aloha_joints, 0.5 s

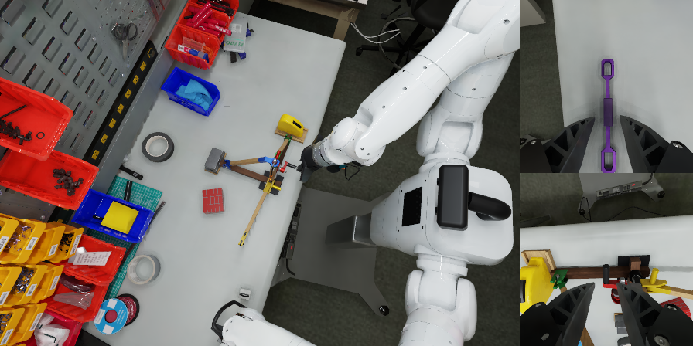R joints 75 -67 -53 -131 25 -9 49, 339 -106 124, 33 -5 -94, 19 98 2, 24. L joints -53 -59 94 -94 147 0 43, 428 460 19, 8 33 -94, 96 -27 -1, 28. Camera 406 179 966, 6 -26 -96, -98 -22 0
[-0.918, -1.021, 1.634, -1.641, 2.569, 0.005, 0.756, 0.37, 1.309, -1.167, -0.932, -2.278, 0.434, -0.162, 0.852, 0.31]

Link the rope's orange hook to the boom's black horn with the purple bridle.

[-0.892, -1.016, 1.631, -1.628, 2.573, 0.002, 0.742, 0.00, 1.309, -1.167, -0.932, -2.278, 0.434, -0.162, 0.852, 0.32]
